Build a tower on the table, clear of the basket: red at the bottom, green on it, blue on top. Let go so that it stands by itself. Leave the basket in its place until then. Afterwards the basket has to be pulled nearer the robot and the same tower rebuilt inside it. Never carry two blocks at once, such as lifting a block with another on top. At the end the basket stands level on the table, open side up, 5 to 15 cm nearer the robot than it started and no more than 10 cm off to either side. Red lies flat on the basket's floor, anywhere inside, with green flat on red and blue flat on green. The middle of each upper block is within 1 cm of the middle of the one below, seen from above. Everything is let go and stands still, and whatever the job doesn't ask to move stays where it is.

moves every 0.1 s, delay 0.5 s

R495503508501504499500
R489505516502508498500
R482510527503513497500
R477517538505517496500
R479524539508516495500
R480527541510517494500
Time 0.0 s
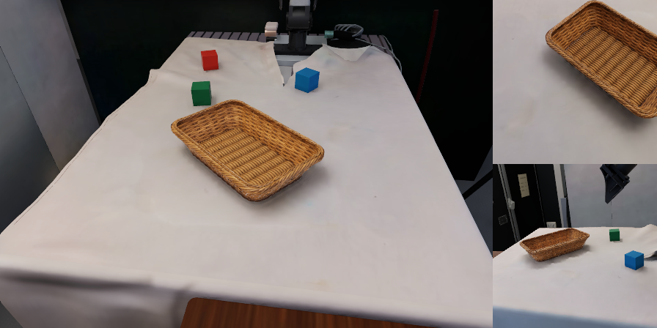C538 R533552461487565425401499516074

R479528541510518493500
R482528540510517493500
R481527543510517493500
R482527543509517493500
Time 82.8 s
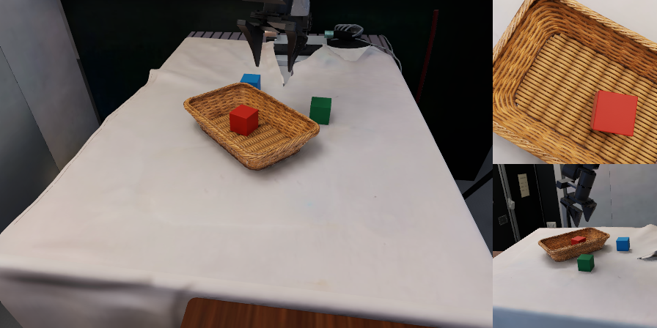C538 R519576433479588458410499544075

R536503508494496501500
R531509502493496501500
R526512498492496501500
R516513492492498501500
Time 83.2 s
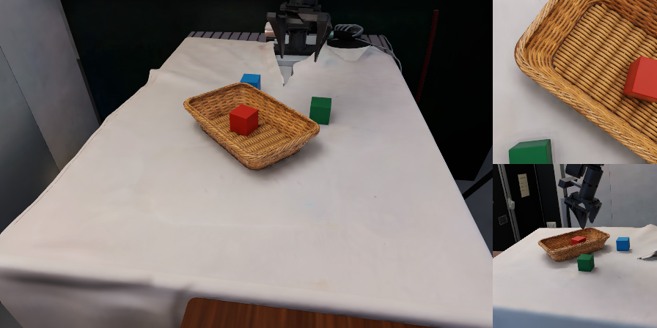C538 R533574440483589457406499535075

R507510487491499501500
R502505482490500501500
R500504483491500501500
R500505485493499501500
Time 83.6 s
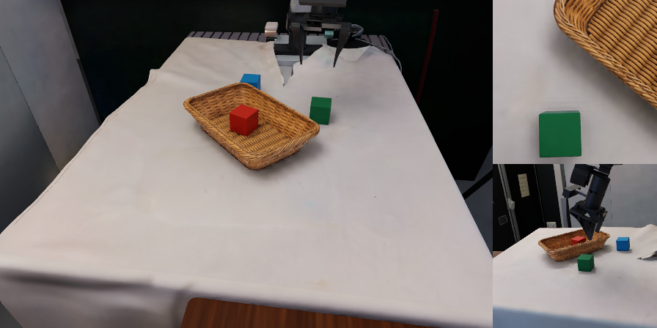C538 R546582447487590458404499527075

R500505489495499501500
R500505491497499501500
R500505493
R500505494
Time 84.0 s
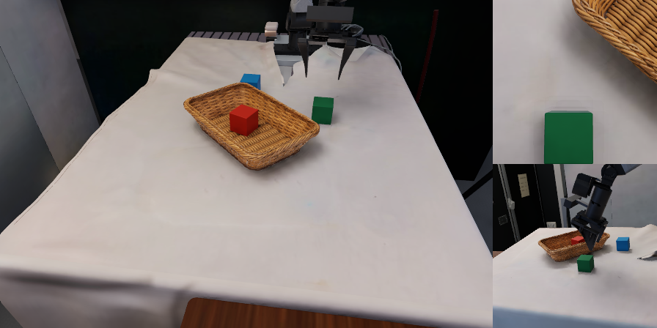C538 R549589446488589455403499524075

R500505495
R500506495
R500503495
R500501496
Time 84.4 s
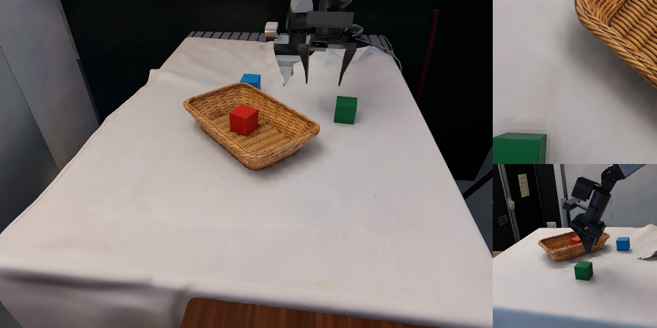C538 R549592443489587453403500524075

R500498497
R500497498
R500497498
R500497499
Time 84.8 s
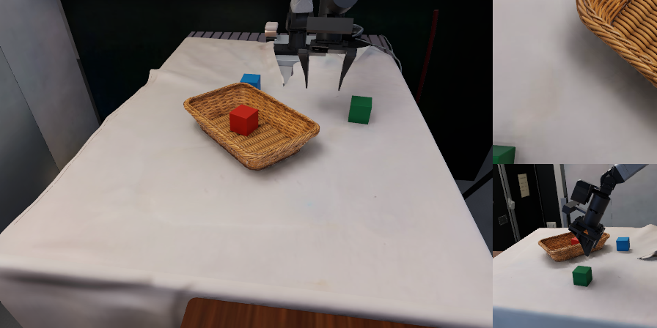C538 R549595442489587452403500524075

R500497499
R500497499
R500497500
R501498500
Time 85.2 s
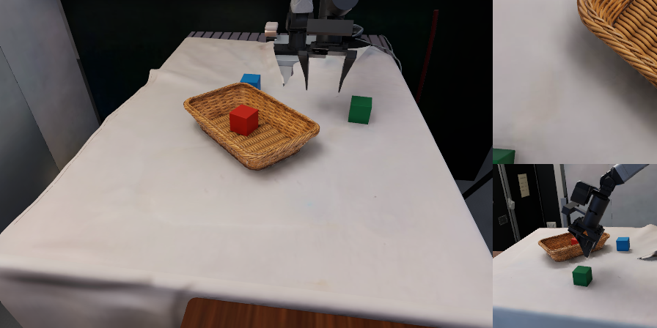C538 R549596442489587452403500524075

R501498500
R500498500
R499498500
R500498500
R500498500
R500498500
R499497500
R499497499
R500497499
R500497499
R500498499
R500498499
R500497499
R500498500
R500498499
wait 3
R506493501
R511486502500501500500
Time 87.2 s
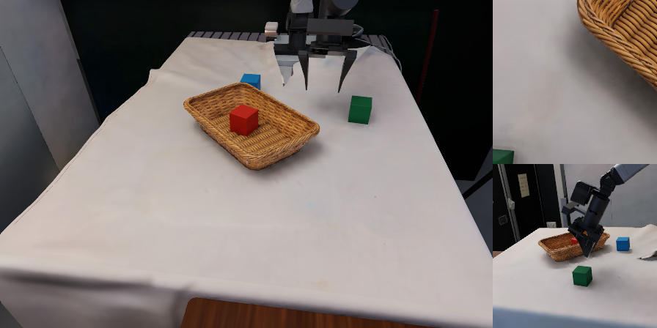C538 R549595441488587451403500523075

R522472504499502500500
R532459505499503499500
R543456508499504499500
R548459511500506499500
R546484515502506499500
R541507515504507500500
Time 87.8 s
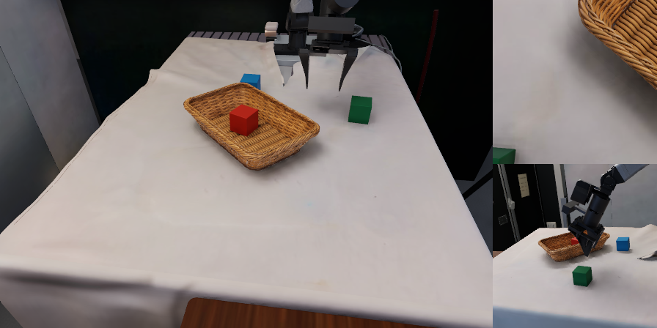C538 R550594442488586451403499523075

R531520514505508500500
R516529506505507501500
R505537501505506501500
R498542498505505502500
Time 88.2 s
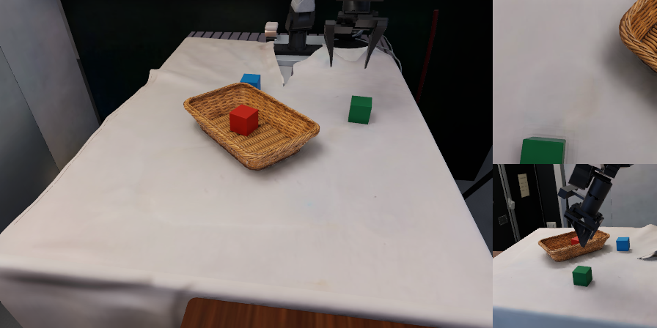C538 R565579442489583446403502523075

R497540497505504501500
R498532495503503501500
R499525494502503500500
R498523494502503500500
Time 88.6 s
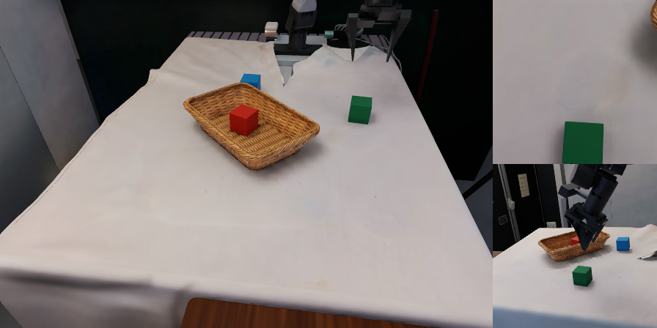C538 R575578444489583445403503525075

R497524496502502500500
R496526497503502500500
R496527498504502501500
R497526497504502501500
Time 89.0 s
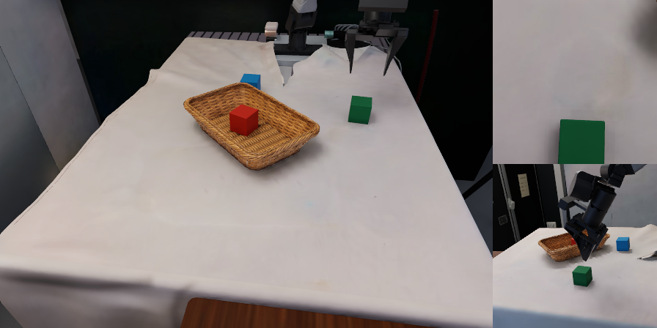C538 R576587444486584448404501527075

R498524499504501501500
R498520500503501500500
R497518501503501500500
R497517502504501500500
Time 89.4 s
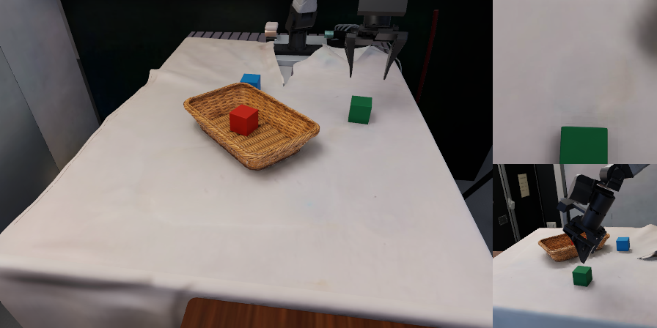C538 R575589443486584447404502528075

R498516502504501501500
R499516502504501501500
R499515502503501500500
R499510502
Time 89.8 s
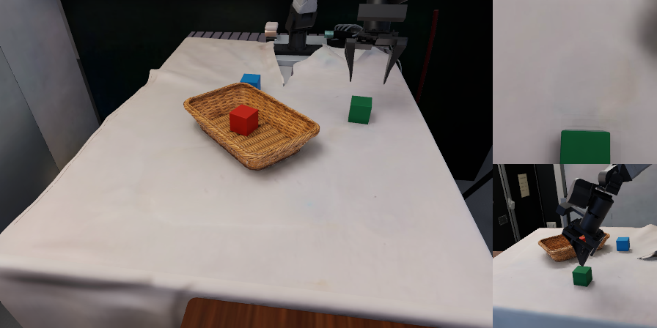C538 R575591442486584447404502528075

R499505501
hold
hold
hold
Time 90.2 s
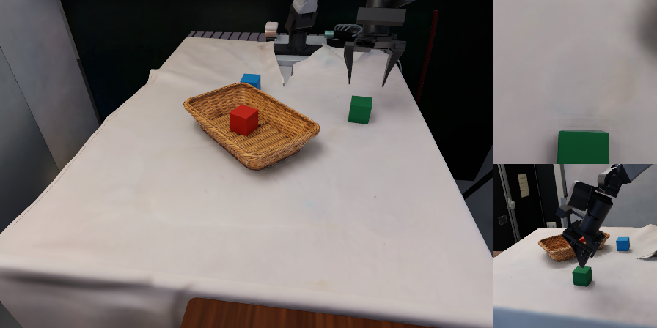C538 R575593442485584448404501528075

hold
hold
R500507498
R499515495
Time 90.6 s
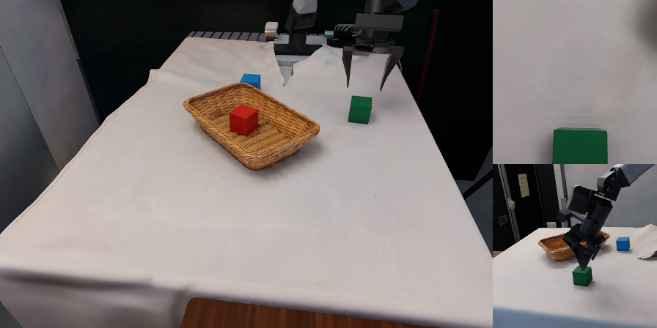C538 R574595442485585449404500529075

R497527491
R496535490
R497532490
R498524490
R500512490
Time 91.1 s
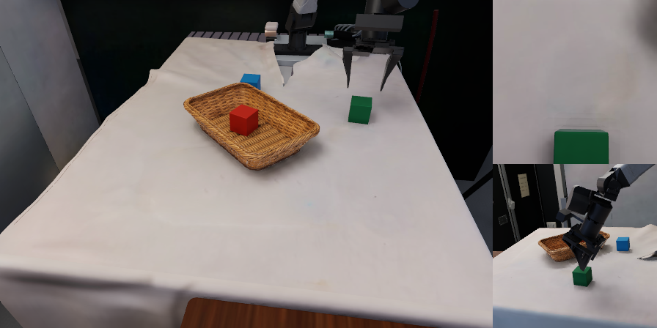C538 R575596442485585449404501529075

R501506491498498500500
R501502494499498501460
R501502498500498501460
R501499498499498501469
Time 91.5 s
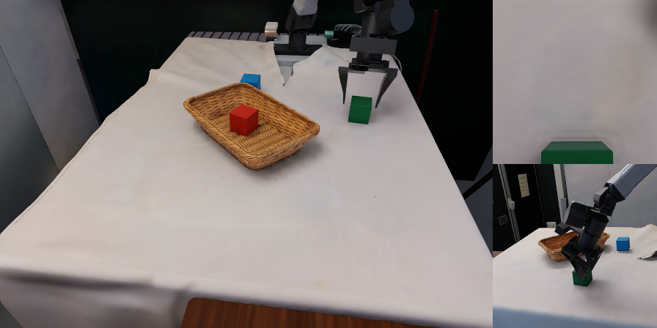C538 R573607440484586452405500531075

R500497498499498501486
R500497498499498501487
R500498499500498501487
R500489499
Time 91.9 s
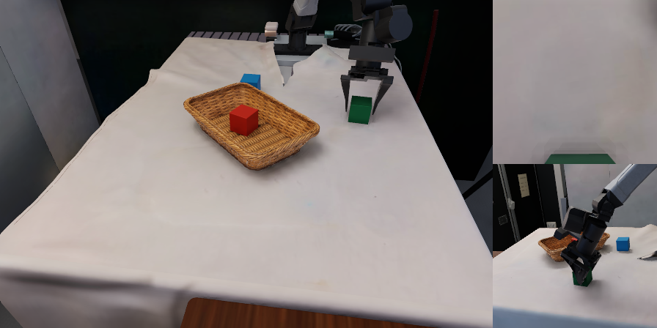C538 R573610438484586451405501532053

R500480499
R494462499
R489445498499501500490
R470438498498504500490
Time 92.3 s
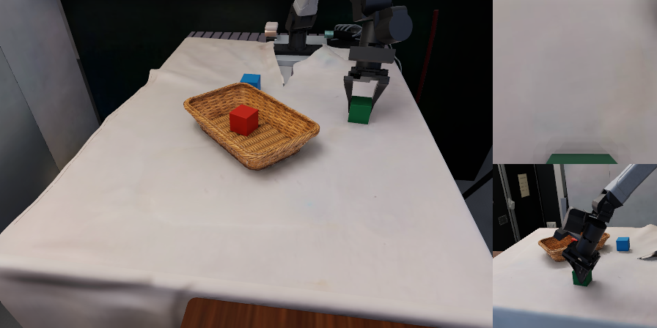C538 R573610438484585451405501531044

R454437498497507500490
R448449501498507500490
R450462504500506500490
R458472506502504500490
